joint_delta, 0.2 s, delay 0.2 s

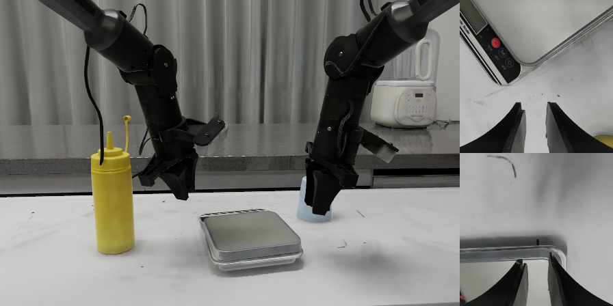R joints 27 87 -54 7 53 109, 247 -140 93, 7 18 -98, -99 -9 -9, 15. L joints -33 98 -66 -3 43 87, 318 77 97, 26 -19 -95, -83 46 -32, 15. Camera -285 19 291, 98 -4 -21, -4 -100 0

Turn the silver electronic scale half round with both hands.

R481366528506561486540 L502417511502595500541
